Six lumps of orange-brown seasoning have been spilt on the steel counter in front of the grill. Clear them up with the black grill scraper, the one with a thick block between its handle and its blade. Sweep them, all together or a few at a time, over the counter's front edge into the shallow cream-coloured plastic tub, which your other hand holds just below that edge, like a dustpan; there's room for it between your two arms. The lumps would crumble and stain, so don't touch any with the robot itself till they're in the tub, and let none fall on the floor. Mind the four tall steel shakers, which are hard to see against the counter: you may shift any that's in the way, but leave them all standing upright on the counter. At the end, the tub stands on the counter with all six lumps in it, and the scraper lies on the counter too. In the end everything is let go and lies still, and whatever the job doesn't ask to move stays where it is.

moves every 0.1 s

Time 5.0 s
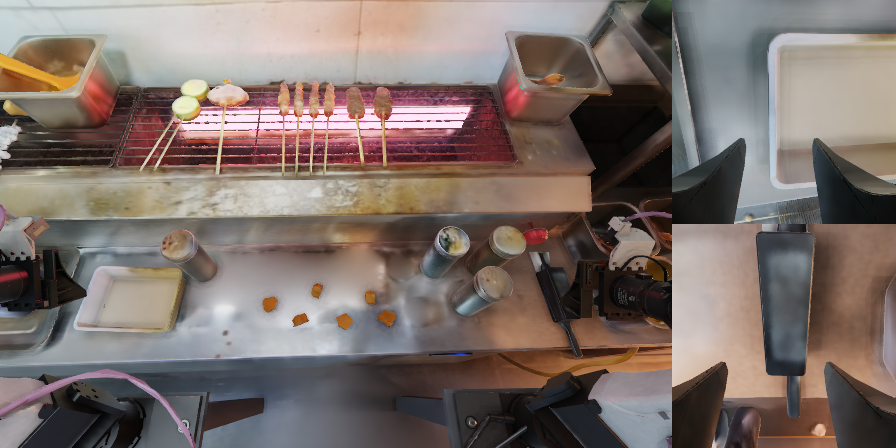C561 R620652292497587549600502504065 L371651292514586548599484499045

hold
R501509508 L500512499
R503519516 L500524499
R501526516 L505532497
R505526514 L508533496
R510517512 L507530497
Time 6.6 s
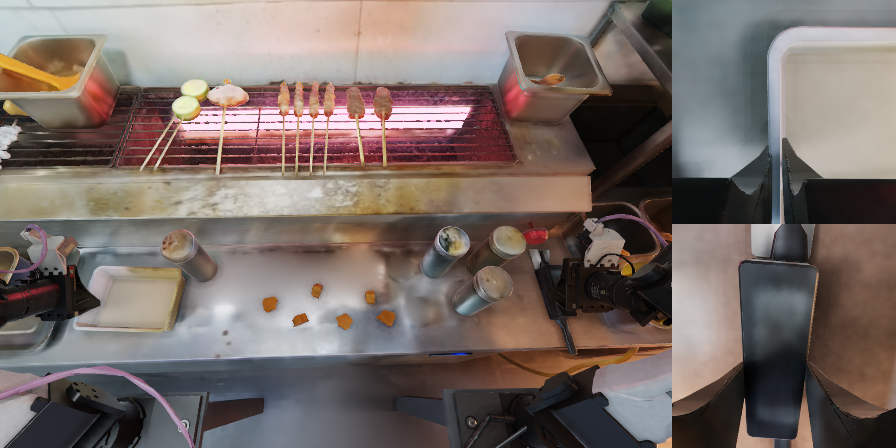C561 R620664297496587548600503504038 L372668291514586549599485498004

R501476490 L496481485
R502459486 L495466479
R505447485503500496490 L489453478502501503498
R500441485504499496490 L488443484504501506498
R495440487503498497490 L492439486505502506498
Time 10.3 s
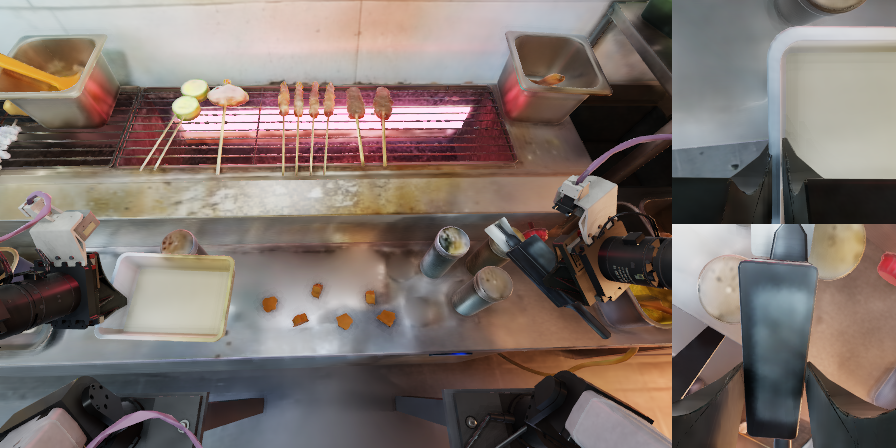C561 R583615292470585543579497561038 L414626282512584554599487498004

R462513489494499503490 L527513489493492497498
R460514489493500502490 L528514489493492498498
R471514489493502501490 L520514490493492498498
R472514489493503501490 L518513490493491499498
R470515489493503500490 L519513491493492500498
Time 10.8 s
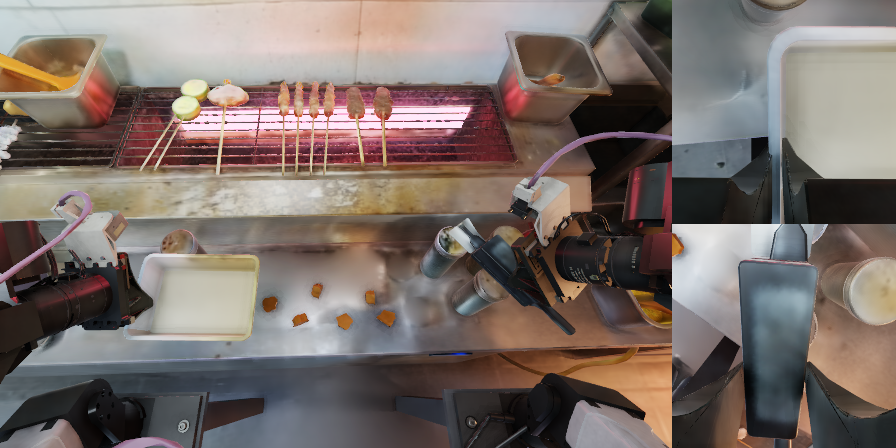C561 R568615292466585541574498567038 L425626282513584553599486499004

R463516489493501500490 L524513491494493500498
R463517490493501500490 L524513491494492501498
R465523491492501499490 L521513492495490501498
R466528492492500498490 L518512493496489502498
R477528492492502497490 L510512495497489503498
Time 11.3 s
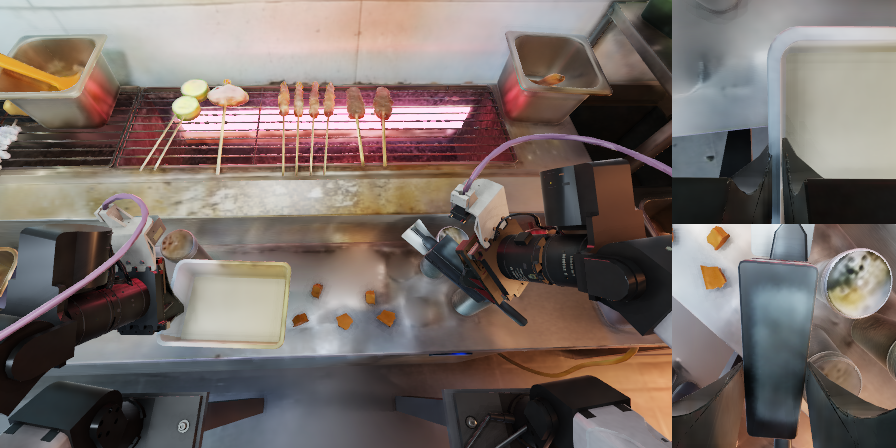C561 R550617293460584537567499575038 L437627280515586549599484498004

R482533492492501496490 L508511496498490503498
R482536495493498496490 L508511496499491503498
R479543496493495496490 L510512495499492503498
R480546495493493495490 L511512495499492503498
R485548495493494495490 L510513494499492504498
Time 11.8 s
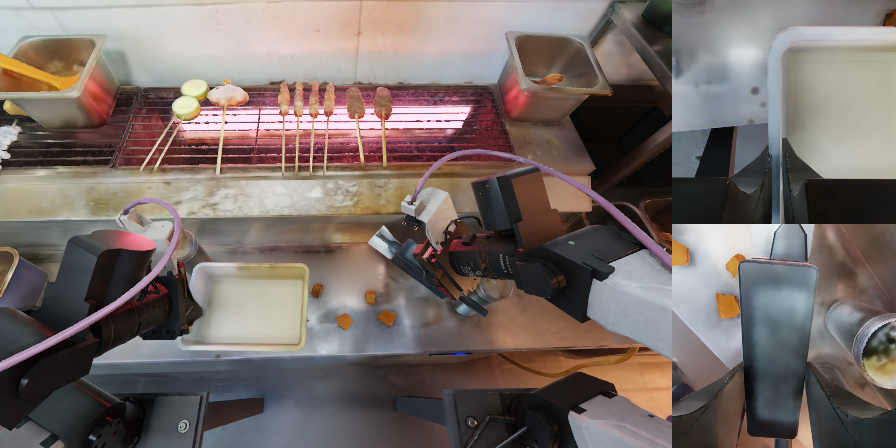C561 R539625296456584533559499580038 L444627278515585550599483500004

R489550496493494495490 L510513494499492504498
R494552496493496495490 L510512494500492504498
R497554495494496495490 L510512494500492504498
R500551493494496495490 L511511494501492504498
R502548491494496495490 L512510495502492503498
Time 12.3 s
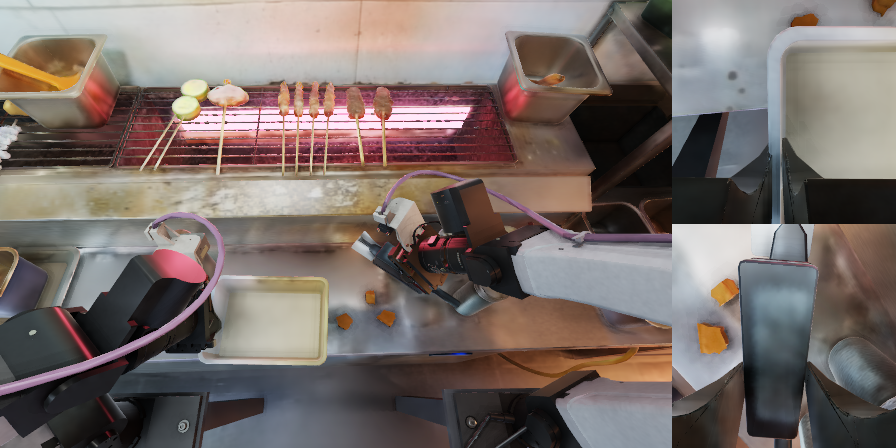C561 R533642302455584530554499584038 L452630273514587547599485500004

R504535487494497495490 L513509495503492503498
R505524484494497496490 L514508496504493503498
R504515484496498497490 L515507495504493502498
R504513485496498497490 L516505496505493501498
R504514485496499497490 L519504496506493501498
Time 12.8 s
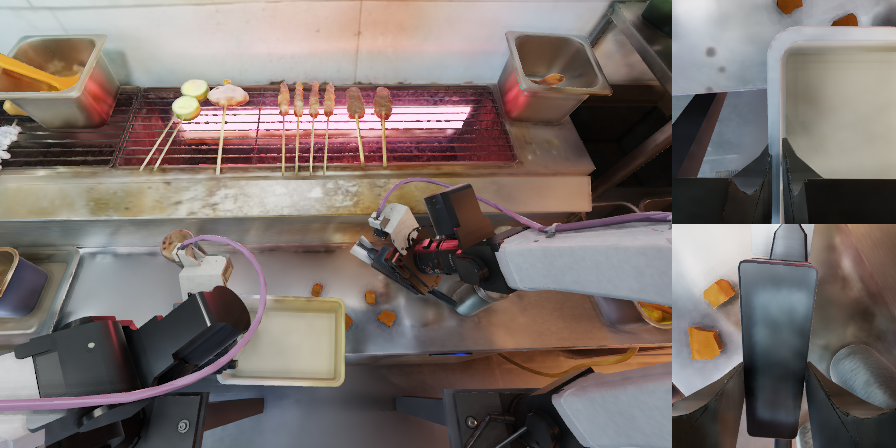C561 R533646302456585528552499585038 L459634267511589544599488500004

R505514484496499497490 L522503496507493500498
R505512487496500497490 L523506495507493500498
R504507492497500498490 L523508494507493499498
R502503498 L524511492508493499498
R502501499 L525514490508493499498
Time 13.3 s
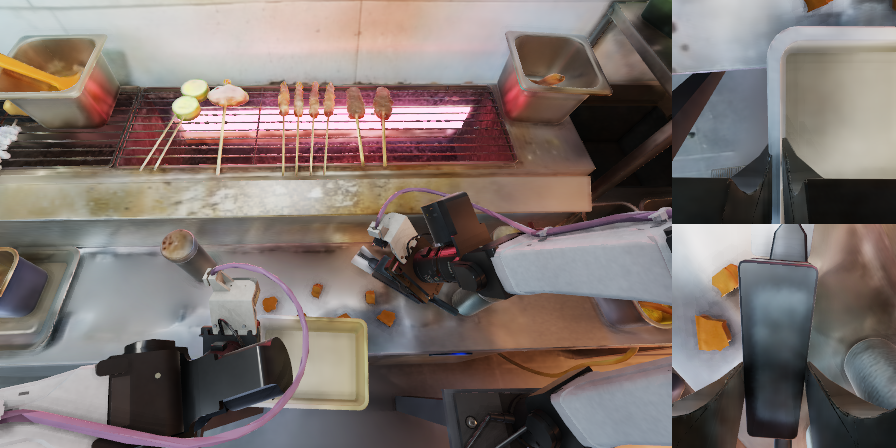C561 R533649299457587524552502586038 L468639259510589544599489499004

R502501499 L525519489508493499498
L524523488509493498498
L516518494509494498498
L513520495509494498498
L515524494509495498498
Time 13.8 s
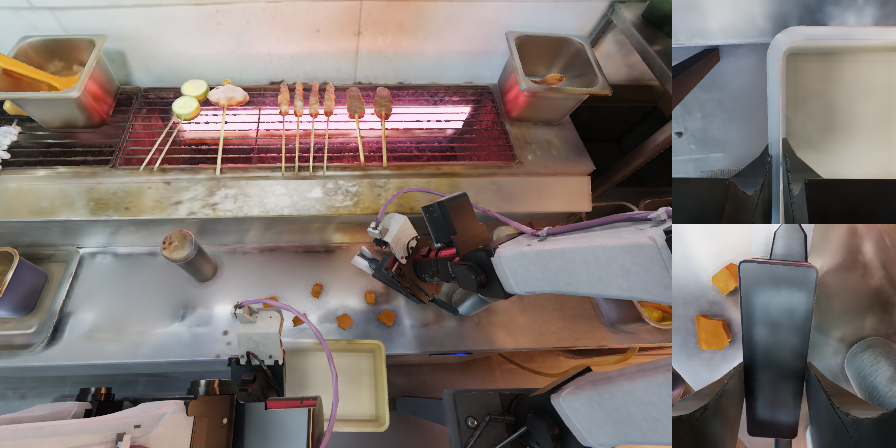C561 R534649299457587524552502586038 L476648251510589545599489500004

L515527491509496499498
L513529491509496499498
L514530490510496498498
L515532490510496498498
L509523496509497498498
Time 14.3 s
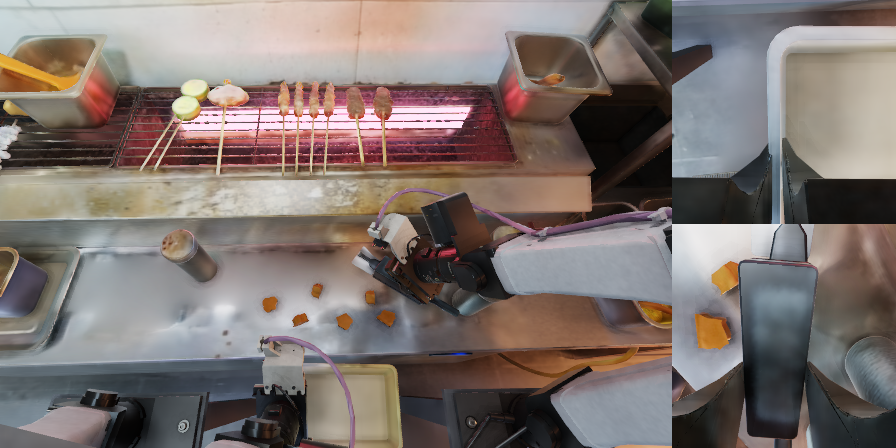C561 R534649299458587524552502586038 L483660243509588547600490500004

L509525501509496498498
L509530503509497498498
L508535502509498499498
L502530504509498500498
L500524509509498499498
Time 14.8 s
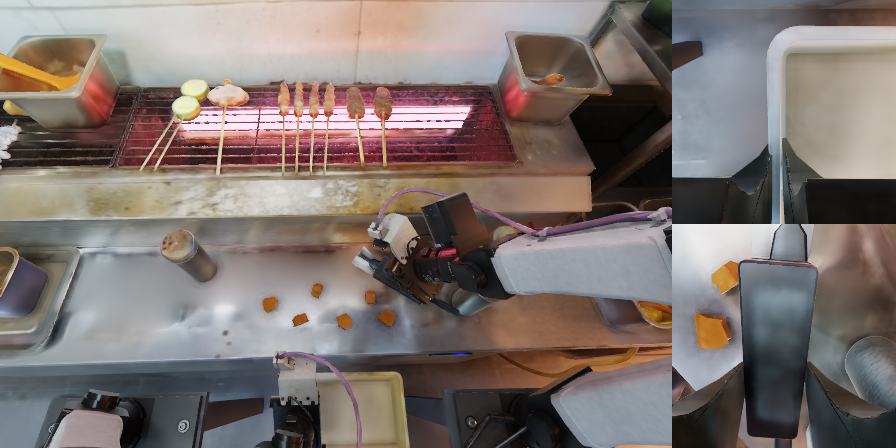C561 R534649299458587524552502586038 L488672240508588548599489503004

L500520513509499498498
L498517516509499499498
L495515517509499501498
L494512518509500501498
L494511518509499501498
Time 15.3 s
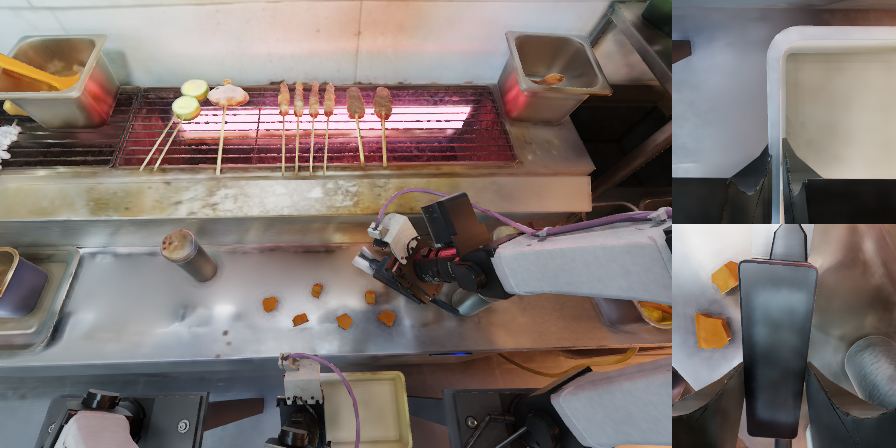C561 R534649299458587524552502586038 L490678240510587547599487504004

L493510518509500502498
L493511518509500502498
L493511518509500501498
L492508517509500502498
L490505516509500502498
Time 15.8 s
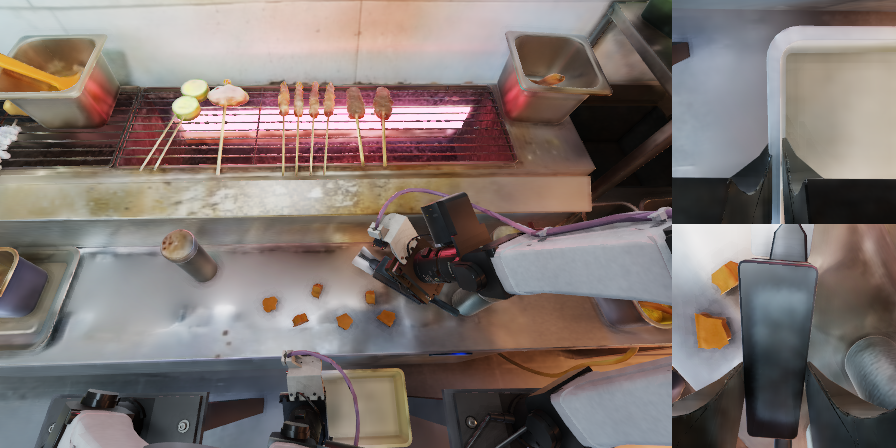C561 R534649299458587524552502586038 L491681241510587548599487504004

L491503515509500502498
L490503514509500502498
L491503514509500502498
L491503514509500502498
L492502513508500501498
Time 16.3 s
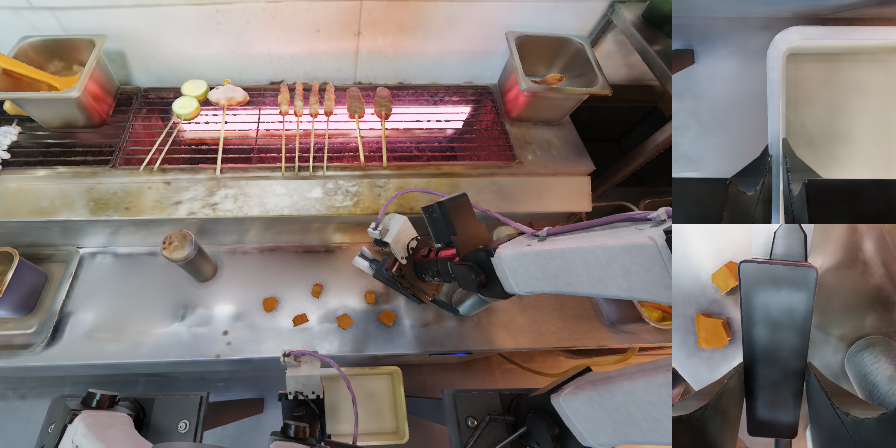C561 R534649299458587524552502586038 L489682243509586550599488504004

L495500510506500500498
L496499507505500500498
L494500504503500501498
L494501502
L496501500
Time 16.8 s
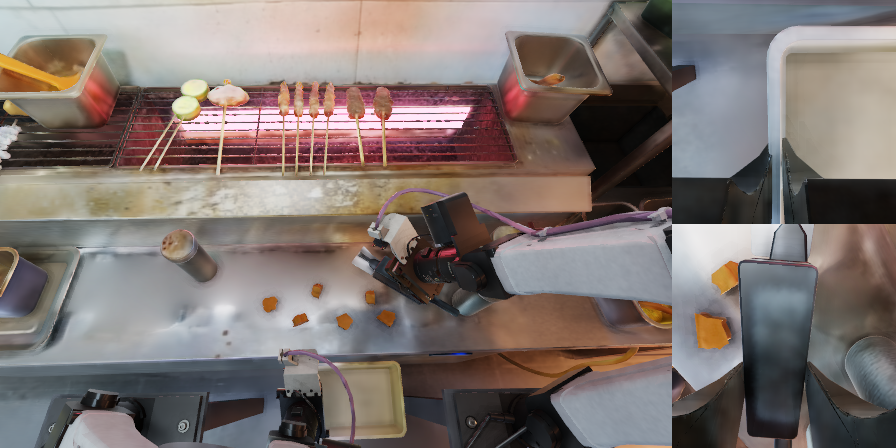C561 R534649299458587524552502586038 L488682246509583555599488503004

hold
hold
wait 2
R498514500501501499490 L501500505
R497527501502502499490 L501500513
R497534496 L500500512
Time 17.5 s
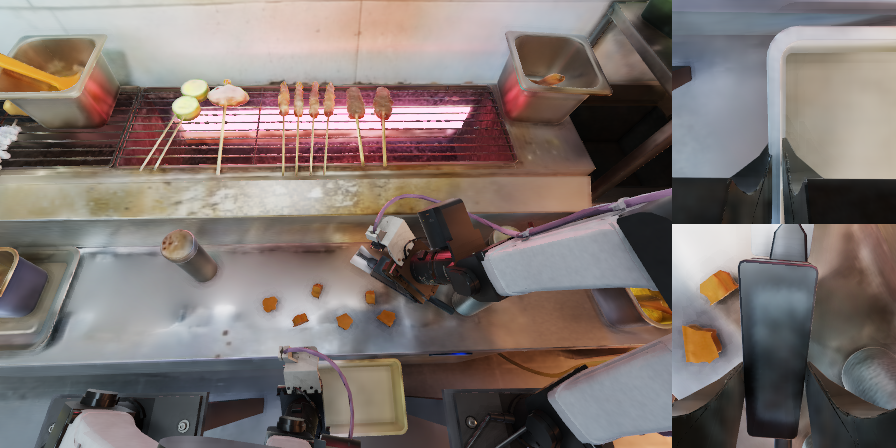C561 R533653300457586527552499586038 L489682247510583555599486503004

R497532490498503499490 L498500508
R492521487498503500490 L498500502
R488512483497503501490
R484505479498502501490
R482502477499503501490
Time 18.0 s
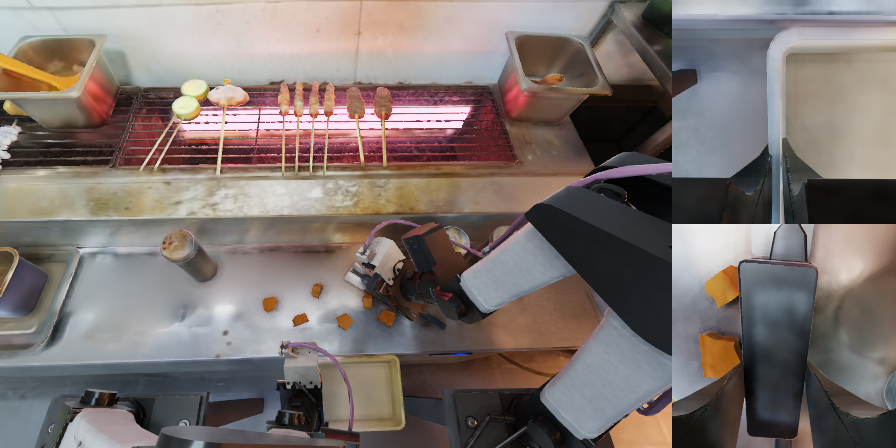C561 R530662294458587525551500586038 L488682249509583555599488503004

R481501475499503501490
R482500476499504500490
R481498477500503501490
R480497479501502501490
R481496479501496502490
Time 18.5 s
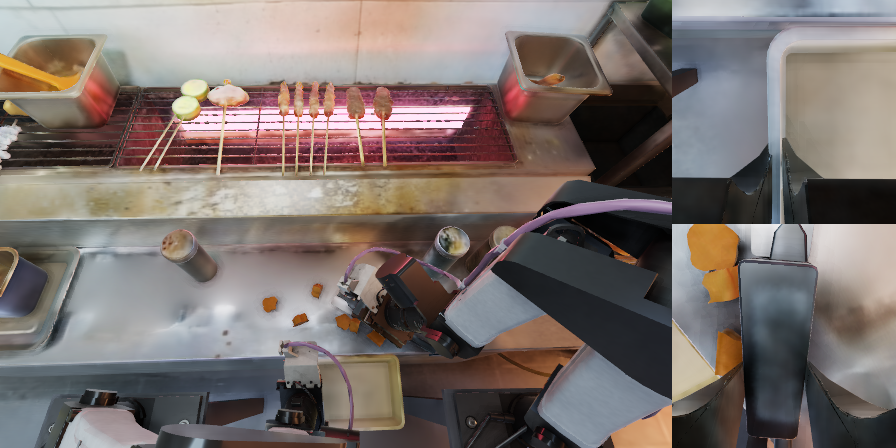C561 R523663280458589521547502588038 L488682249508583555599488503004

R481495479501491502490
R483495481502485503490
R484494483502481503490
R487494485502478503490
R488494484501474504490
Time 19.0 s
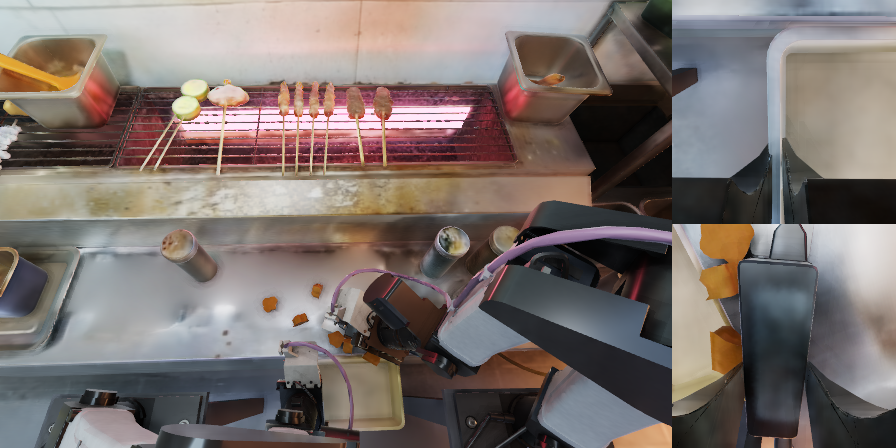C561 R520664273456589512529501596038 L488682249508583554599488503004

R488493484501472504490
R489493484501470504490
R488492484501476505490
R487492485501483506490
R490480495501490505490
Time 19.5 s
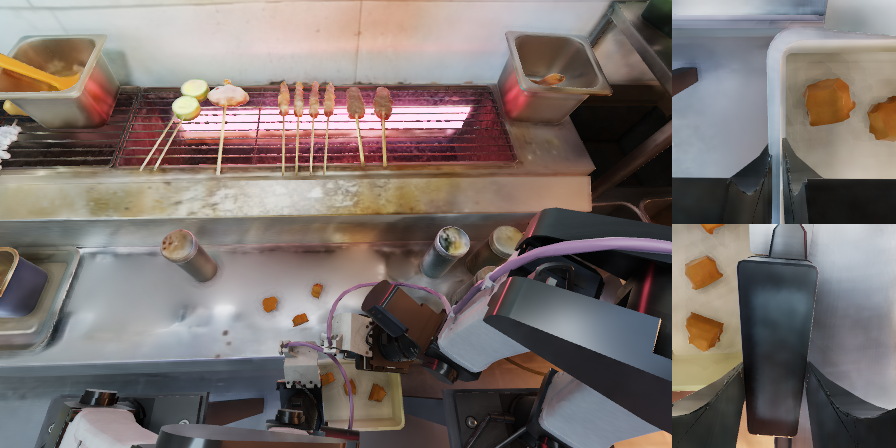C561 R520663266456590499503502600038 L488682249508584554599488503004

R495468505501494505490
R483464522502494507490
R470466534503492509490
R463472537503491509490
R457475539504490509490
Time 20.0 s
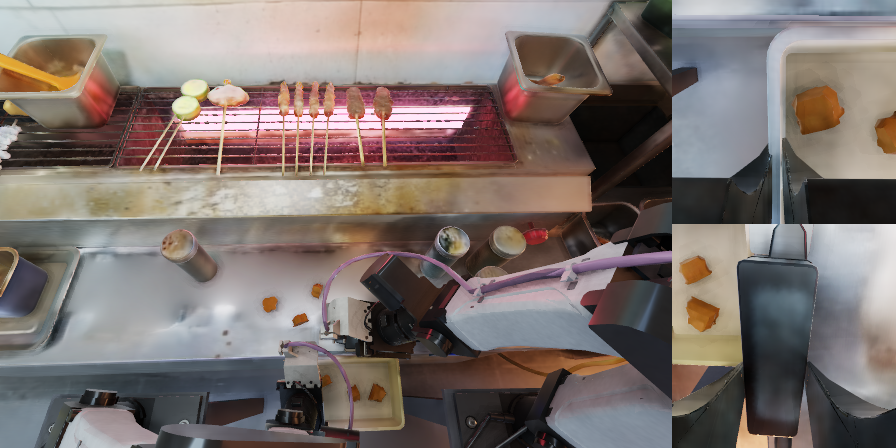C561 R518655273457590495496504600038 L488682249508584554599488503004

R456479538503489508490
R456484538502489507490
R466488528502491506490
R465489527502491506490 L497500497
R462490528502491505490 L493500495
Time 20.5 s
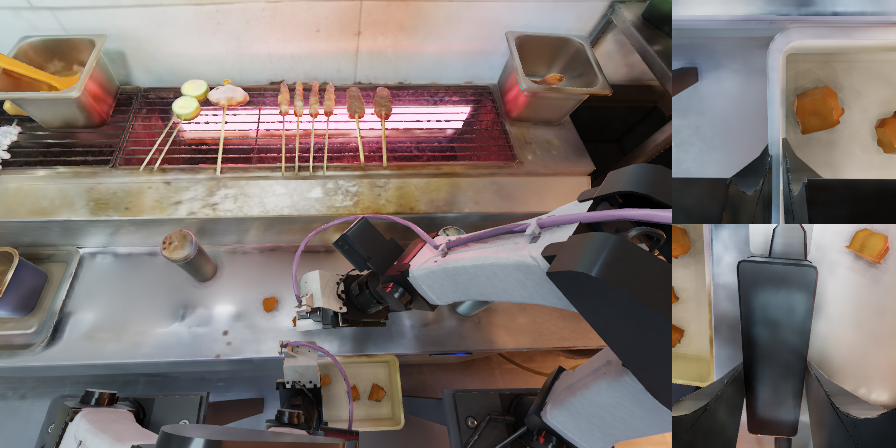C561 R507652284456590491486503599038 L487682249508584554599488503004

R456489534503490506490 L490500492
R464489526503492507490 L493499493
R463490523504492507490 L491499492
R460493522503491505490 L488499493500501499498
R457493523504491505490 L486499493
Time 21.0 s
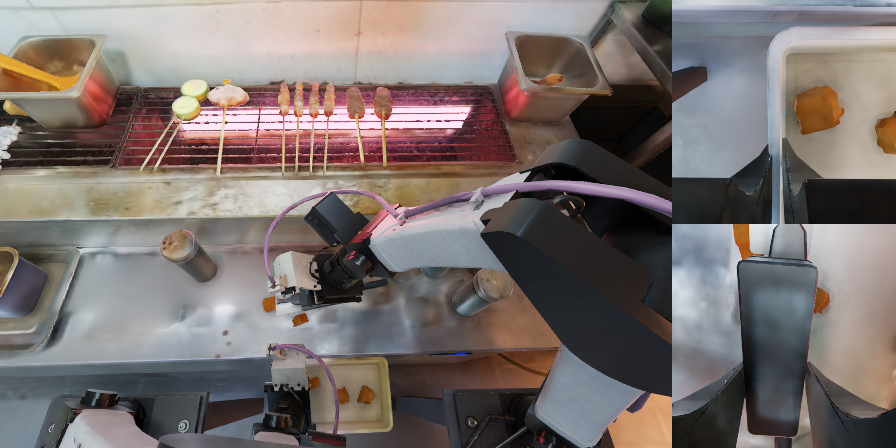C561 R496651293456589489477500597038 L482682247507584554599490503004

R453493522505490506490 L484498494
R452494518506489506490 L485498495
R454495516506490506490 L486498495
R466494511504493505490 L491499496500500500498
R470494510504494504490 L496499496
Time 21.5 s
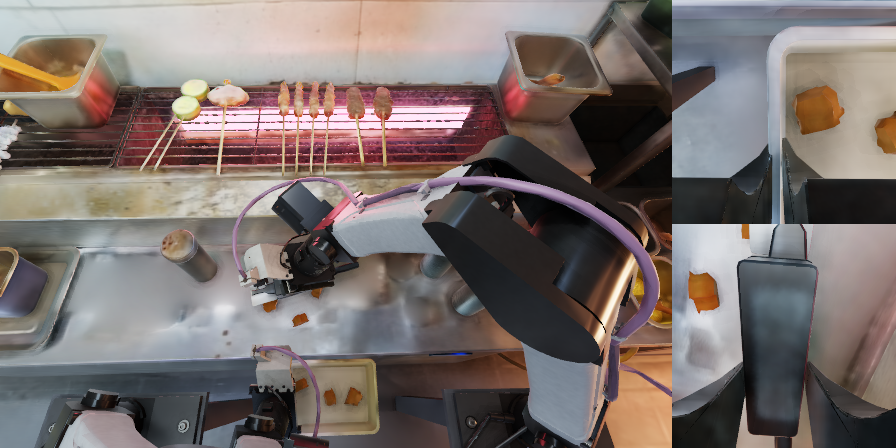C561 R483652299454588490467494594038 L476682247507584554599490503004

R472494510503494504490 L499499496
R471494510504494504490 L498499496
R473494509504495504490 L498499496
R475493508503495504490 L497499496
R477494507503496503490 L499499496
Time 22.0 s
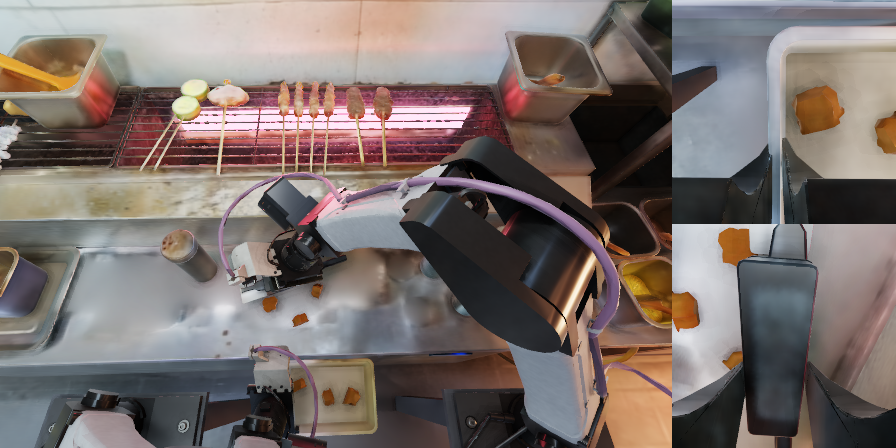C561 R477652302454588489463492592038 L475682247507584555599490503004

R479494507503496503490 L500499496
R479494507503497503490 L500499496
R479494507503497503490 L499499496
R481494506503497503490 L499499496
R484493505502497503490 L500500496
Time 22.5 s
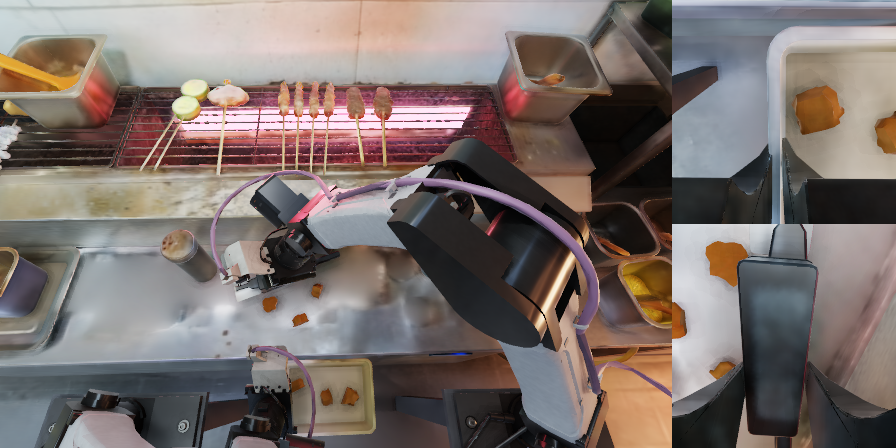C561 R474653303453588489461490591038 L474682247507584555599490503004

R486493504502498503490 L501500496
R486493504502498503490 L502500496
R486493504502499503490 L501500497
R486493504502499503490
R489494502501499503490
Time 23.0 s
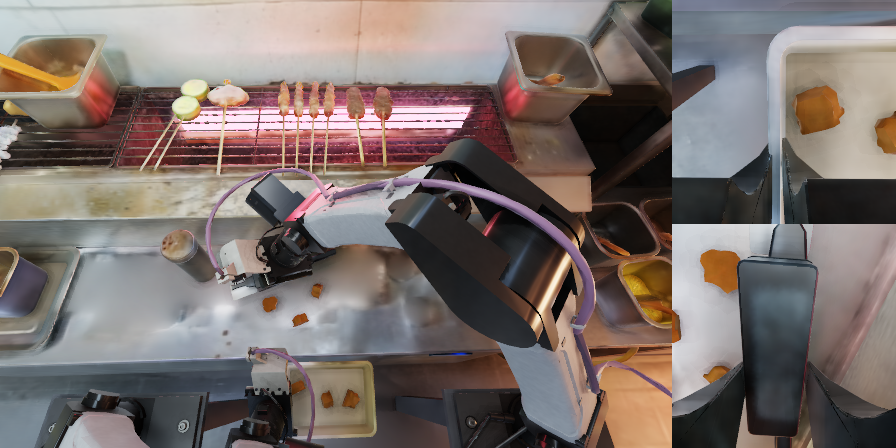C561 R472651304452587490460488591038 L475682246508584554599489502004

R493497501
R497499500
R498499500
R498499500
R498499500
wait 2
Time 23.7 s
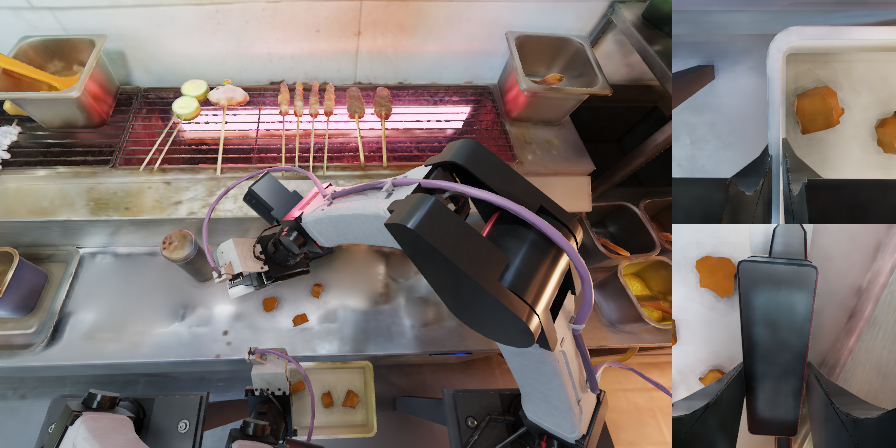C561 R471651304452587490459488591038 L475682246508584554599489503004

hold
hold
hold
hold
R499514501501500500490 L496500506500500502498
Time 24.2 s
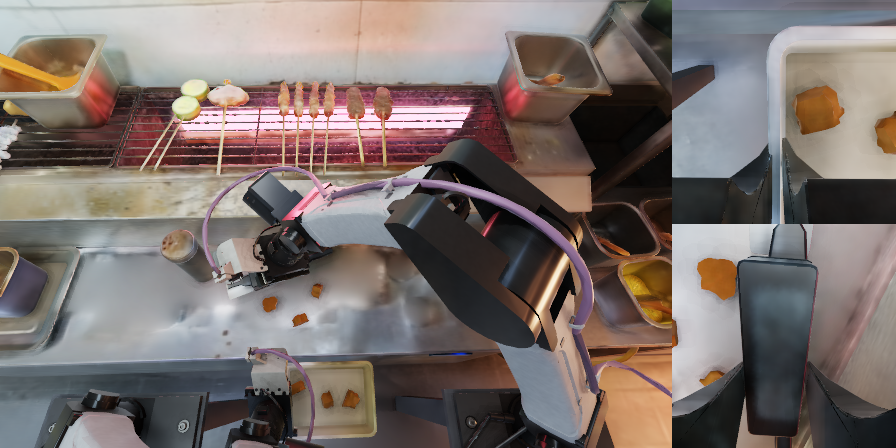C561 R470651304451586490459487590038 L475682246508584554599489503004

R499528502 L492500511500500504498
R505535497500497498490 L492500510500500504498
R511534493498494496490 L493500508500500504498
R517521489495487496490 L496500504
R520512486493482496490 L497500503
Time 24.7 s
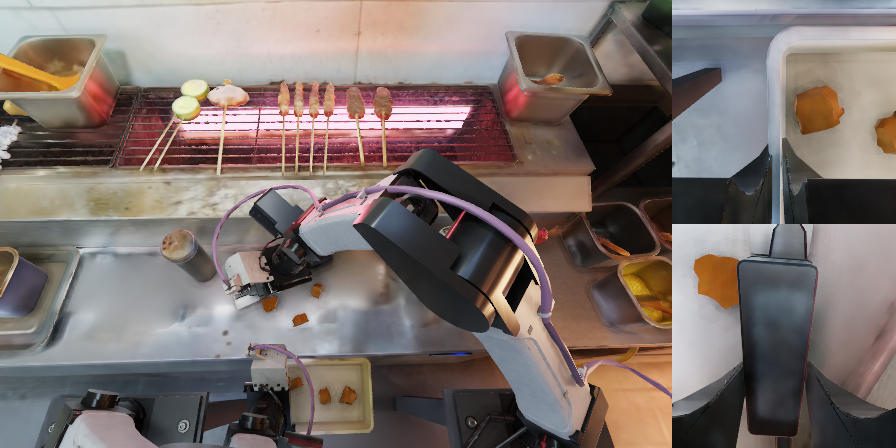C561 R473662302455588484452492588038 L473682247506584555600491502004

R522504483491480496490 L497500503
R522500486491481497490 L497500503
R522499484495485499490 L498500503
R521500482498489501490 L498500502
R526501476499495501490
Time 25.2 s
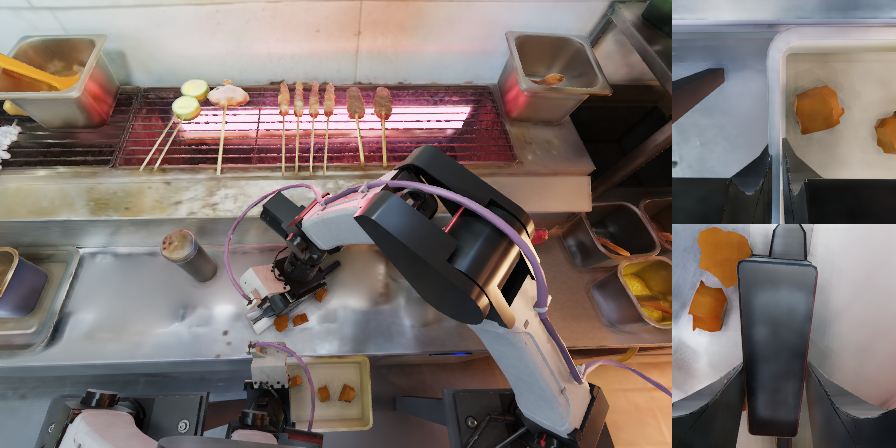C561 R480664295463587468436501577038 L473682248505584554600493502004

R530497472
R532496469498504498490
R530495468498507498490
R528495465497512497490
R527495464497516496490
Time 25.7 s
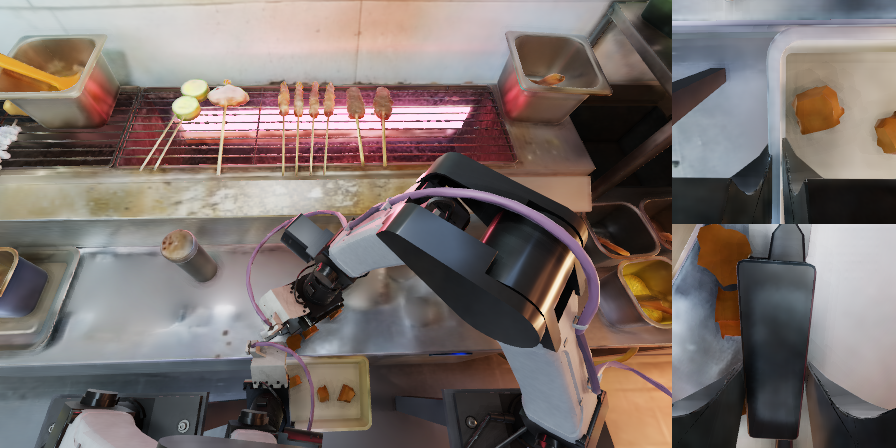C561 R487664285458586470440498580038 L472682248505584554600493502004

R525495465497521496490
R525495467497525495490
R524495469497529495490
R522495471498531495490
R519495474498531494490
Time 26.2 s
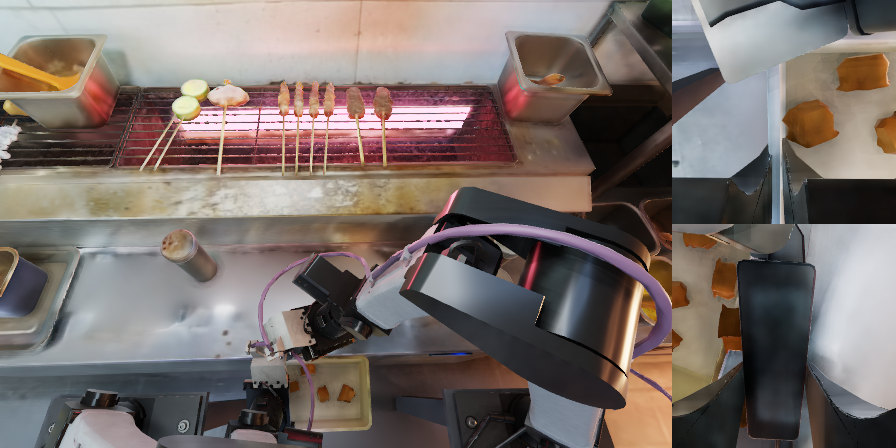C561 R492663272451585481463499593038 L472682248505584554600493502004

R518496476498531494490
R516497482498526495490
R515497485499522496490
R518485498500516496490
R521472508501511497490
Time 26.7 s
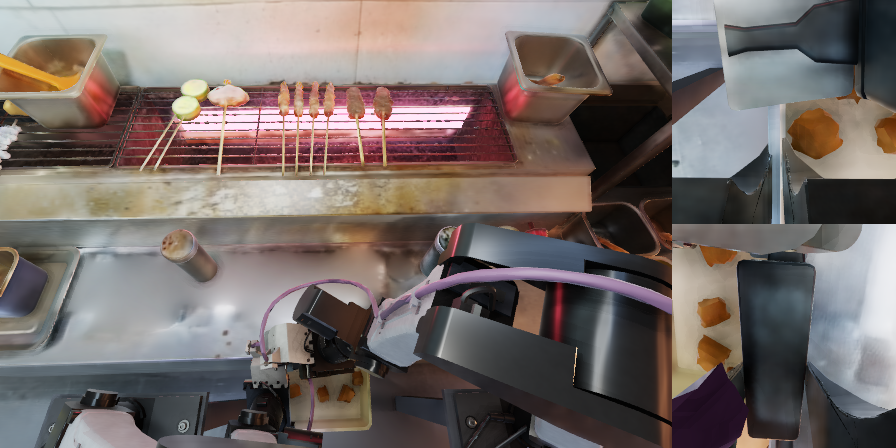C561 R495662265452587489485504599038 L472682248505584554600493502004

R527465519502512499490
R531468526503515500490
R533479521502513499490
R538486519502516498490
R543489520501520497490
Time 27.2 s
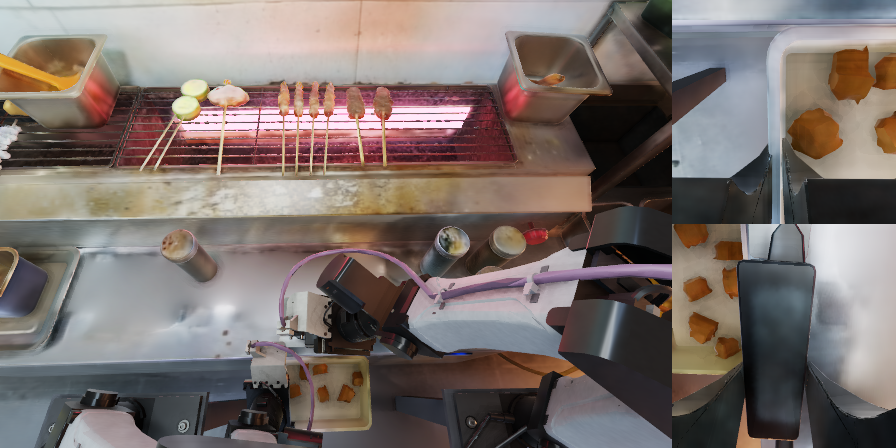C561 R502651273449586498500502600038 L472682248505584554600493502004

R539492517501518497490
R538492518501519497490
R538493516501519497490
R538493515501519497490
R530496510501514497490
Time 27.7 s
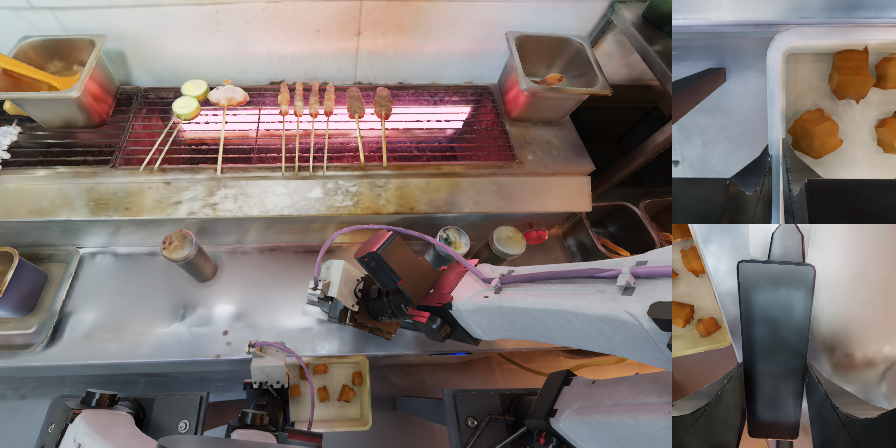C561 R512646281450586509521502598038 L472682248505584554600493502004

R527498507501512497490
R527499505500511497490
R527499504500511497490
R525499504500510497490
R523500502500509497490
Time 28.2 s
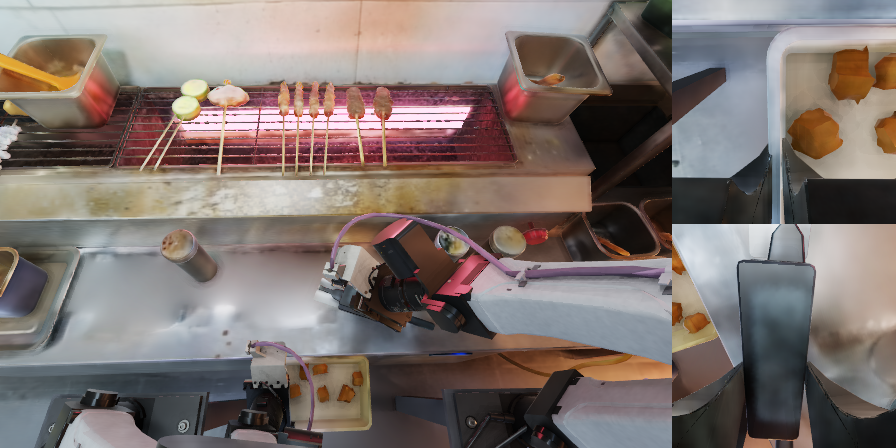C561 R517645285451586514531503595038 L472682248505584554600493502004

R522500501500509496490
R521500501501508496490
R521500501501508497490
R520501501501508497490
R519502498500507497490
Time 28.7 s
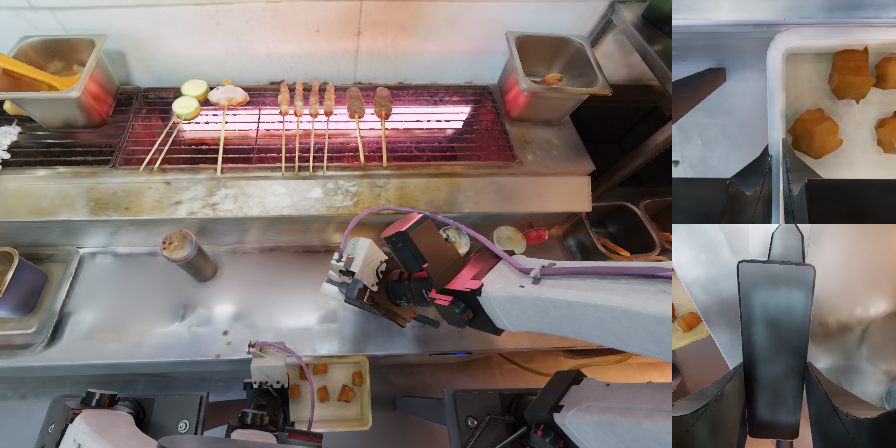C561 R519644287452586517536502593038 L472682248505584554600493502004

R517503497500505496490
R516503496500504496490
R515503496500504497490
R514502497501504497490
R514503497501504497490
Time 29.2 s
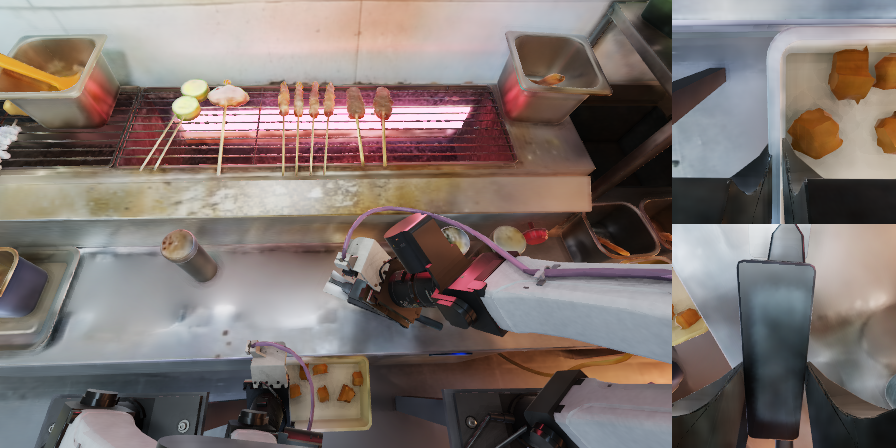C561 R521644287453586517538502593038 L472682248505584554600493502004

R511502497500503497490
R508502498500503498490
R504501499
hold
hold
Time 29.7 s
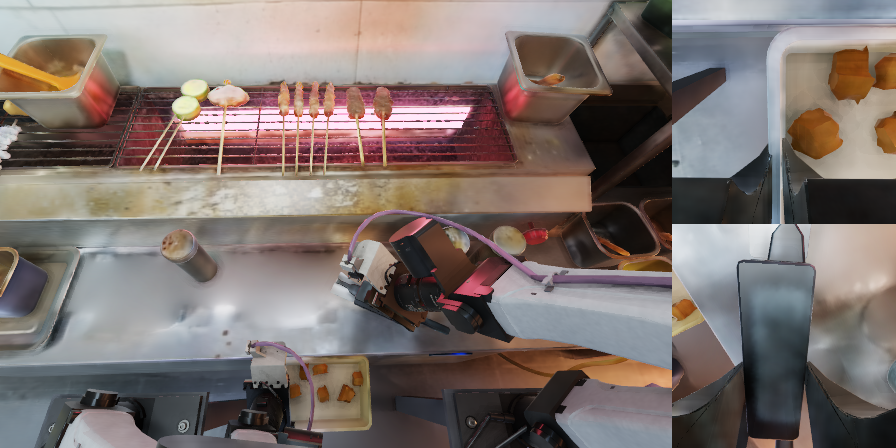C561 R524645286456588519541501591038 L472682248505584554600493502004

hold
hold
R505505504500506501490 L501485498499500499498
R511511506500513500490 L502470496498500497498
R512513504499513499490 L503471496498500497498
R516518501497516498490 L503470495497499497498
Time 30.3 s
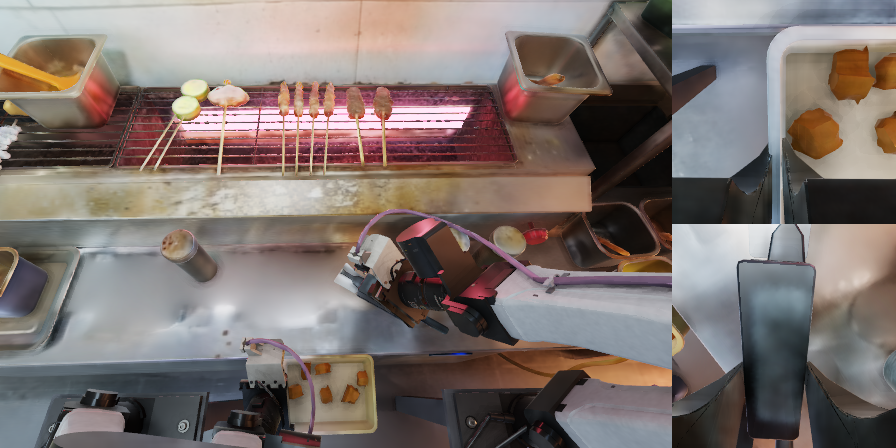C561 R525646288455586526550500587038 L474673248508584554599489502004

R518521502497519498490 L497469495497499500498
R517519500496516498490 L500473494497499498498
R519523501496518497490 L502479503496499497498
R520526504496520498490 L498483512496499498498
R520531502496519497490 L492490520497500501498
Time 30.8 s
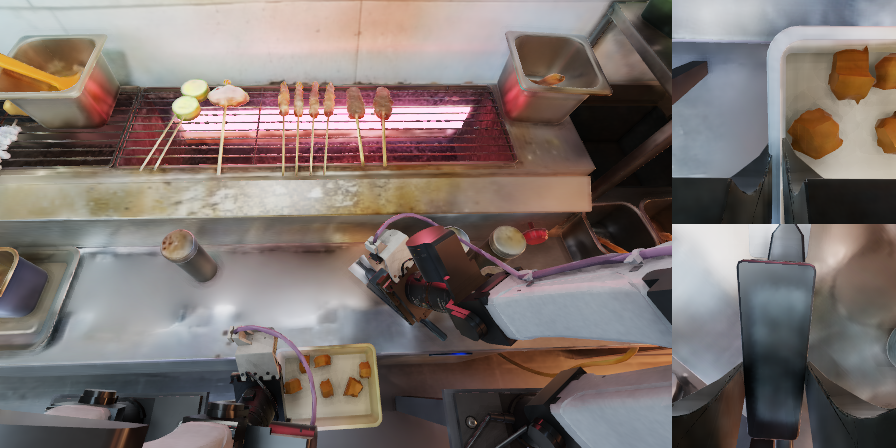C561 R531653292461585536569500573038 L474661251510584553599484506004

R519533499495516497490 L490497522498502504498
R514533497496509497490 L491503521498504505498
R511533496496505497490 L493503521498505504498
R508524494496502497490 L494503520497506504498
R507515493496501497490 L494503520497506504498
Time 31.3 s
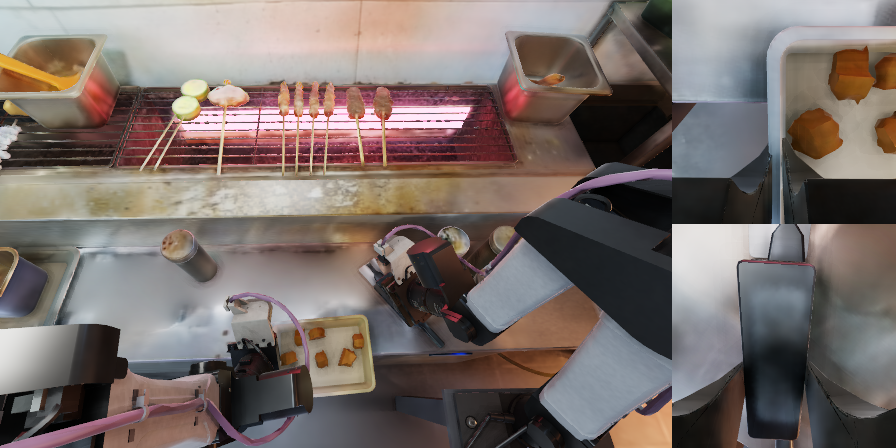C561 R534663292466586538576501565038 L471661263508584553598485509004

R504507496 L495503520497506503498
R503506497 L496503520497506503498
R503505497 L495504521496506503498
R501503499 L496504521496506503498
R501502499 L497505523496506503498
